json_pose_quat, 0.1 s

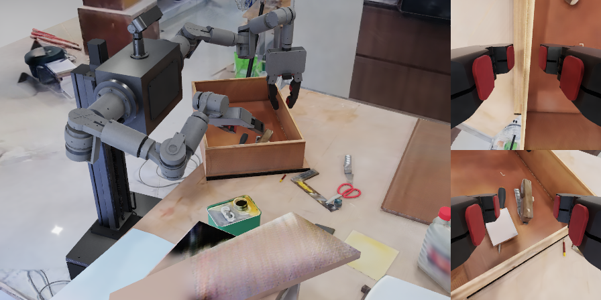R 353 205 183, 16 74 -65, 98 -4 19, 106. L 412 576 112, -1 0 -100, -88 -47 1, 54. Camera 867 -1475 1277, -28 78 -56, 94 34 0
{"right": {"position": [0.353, 0.205, 0.183], "rotation": [0.220, -0.628, -0.656, -0.356], "gripper": 0.106}, "left": {"position": [0.412, 0.576, 0.112], "rotation": [0.001, 0.858, -0.513, -0.004], "gripper": 0.054}}

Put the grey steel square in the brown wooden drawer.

{"right": {"position": [0.343, 0.142, 0.203], "rotation": [0.208, -0.646, -0.662, -0.318]}, "left": {"rotation": [0.001, 0.857, -0.515, -0.004], "gripper": 0.028}}
